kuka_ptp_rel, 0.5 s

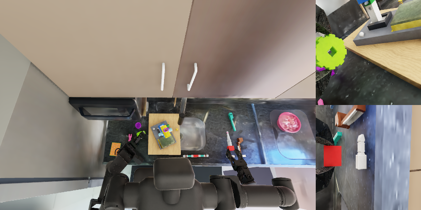R joints 7 -88 82 -96 104 60 13, 261 -501 57, 84 4 -54, -4 100 1, 40. L joints 31 23 5 -127 -96 -31 -24, 375 176 79, 73 -36 -58, -25 66 -71, 66. Camera 77 58 1347, 39 -1 -92, 0 -100 1

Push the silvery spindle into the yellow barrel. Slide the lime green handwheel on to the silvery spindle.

R: PTP_REL {A1 -2.11, A2 -17.78, A3 -4.34, A4 -27.61, A5 -21.07, A6 -15.81, A7 -18.58}
R: GRIP(0.0)
L: PTP_REL {A1 -2.26, A2 -3.99, A3 -0.70, A4 -14.00, A5 27.88, A6 8.22, A7 -30.41}
L: GRIP(24.8)
